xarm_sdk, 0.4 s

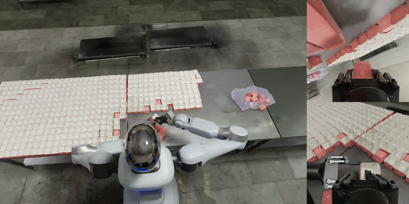R 410 -78 179, 44 59 -68, 73 -67 -11, 16. L 425 -72 143, 75 -62 -24, 66 66 37, 47. Camera -186 -28 1428, 52 -4 -85, -7 -100 0
right.set_servo_cartesian([409.9, -78.4, 178.7, -170.7, -46.3, 40.6])
right.set_gripper_position(134)
left.set_servo_cartesian([425.1, -72.3, 142.9, 123.1, 64.0, 80.7])
left.set_gripper_position(389)

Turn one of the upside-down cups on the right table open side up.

right.set_servo_cartesian([411.3, -73.9, 162.3, -170.3, -46.1, 40.3])
right.set_gripper_position(0)
left.set_servo_cartesian([425.5, -72.8, 143.3, 122.9, 64.1, 80.3])
left.set_gripper_position(367)
